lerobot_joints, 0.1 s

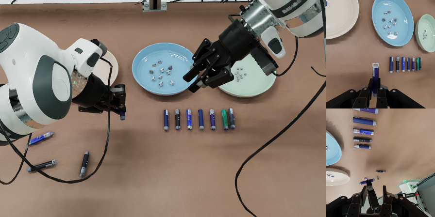R joints 36 29 -13 -101 64 112 69, 507 -80 191, -31 70 -64, -95 -25 19, 35. L joints -31 22 -12 -124 -52 167 4, 487 93 111, 19 -46 -86, 2 -88 48, 12. Camera -8 -2 854, 55 -1 -83, -1 -100 1
{"right_j1.pos": 36.0, "right_j2.pos": 29.3, "right_j3.pos": -12.7, "right_j4.pos": -101.3, "right_j5.pos": 64.3, "right_j6.pos": 112.4, "right_j7.pos": 69.0, "right_grip.pos": 40, "left_j1.pos": -30.7, "left_j2.pos": 22.4, "left_j3.pos": -11.9, "left_j4.pos": -124.1, "left_j5.pos": -52.1, "left_j6.pos": 167.4, "left_j7.pos": 4.2, "left_grip.pos": 13}

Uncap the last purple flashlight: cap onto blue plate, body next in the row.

{"right_j1.pos": 36.3, "right_j2.pos": 31.2, "right_j3.pos": -12.6, "right_j4.pos": -99.6, "right_j5.pos": 65.6, "right_j6.pos": 111.3, "right_j7.pos": 82.0, "right_grip.pos": 40, "left_j1.pos": -27.8, "left_j2.pos": 22.0, "left_j3.pos": -17.0, "left_j4.pos": -125.6, "left_j5.pos": -53.4, "left_j6.pos": 171.3, "left_j7.pos": 18.9, "left_grip.pos": 0}
